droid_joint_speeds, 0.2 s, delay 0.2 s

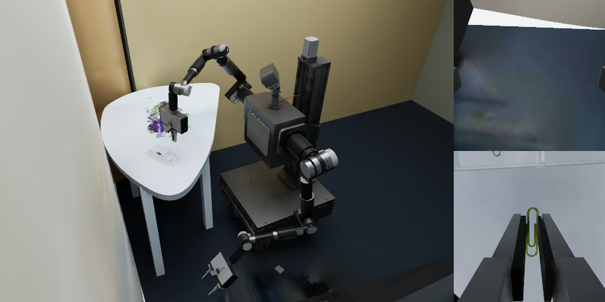R joints 48 106 -43 -54 -25 -86 -157, 586 -96 92, 5 -5 -100, 42 -91 6, 6. L joints -80 -90 103 -100 14 45 -18, 633 399 -470, 73 -1 -68, 0 -100 2, 82. Torso joints 151. Base. Head -31 33. Camera 955 1305 1114, -34 -72 -61, -90 43 0

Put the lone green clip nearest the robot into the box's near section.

[-0.40, 0.16, 0.18, 0.57, -0.25, -0.20, -0.11, 0.98, 0.00, 0.00, 0.00, 0.00, 0.00, 0.00, 0.00, 0.00, 0.000, 0.000, 0.000, 0.00, 0.00, 0.00]
